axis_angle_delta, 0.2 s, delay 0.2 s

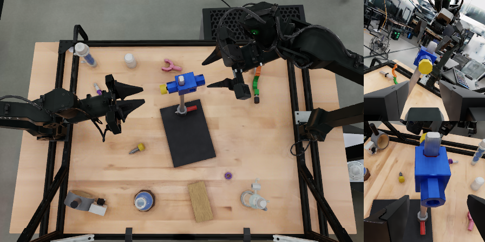R 99 -70 332, -14 80 -59, 97 22 8, 56. L 50 113 305, 25 -97 0, -86 -22 46, 40. Camera -160 -3 949, 21 1 -98, 0 -100 -1

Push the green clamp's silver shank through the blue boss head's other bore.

right position: 1.2 -4.0 -2.1; rotation: -0.53 -0.84 0.10 12.0; gripper: 5.7
left gripper: 4.1
